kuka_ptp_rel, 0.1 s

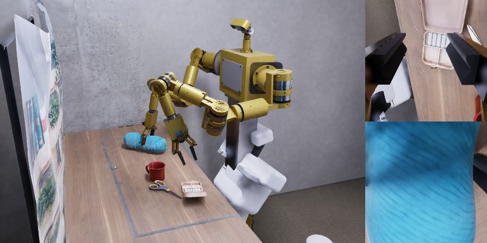R joints -60 103 98 -89 -29 110 46, 479 -243 43, 15 -14 -98, -69 -73 0, 90. L joints 4 70 -26 -54 -84 124 -132, 429 368 205, -34 7 -94, 93 -14 -34, 45. Camera 936 1677 907, -32 -88 -34, -94 34 0

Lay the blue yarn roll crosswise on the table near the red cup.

R: PTP_REL {A1 0.00, A2 0.00, A3 0.02, A4 0.10, A5 0.03, A6 -0.03, A7 -0.01}
R: GRIP(87.7)
L: GRIP(45.9)
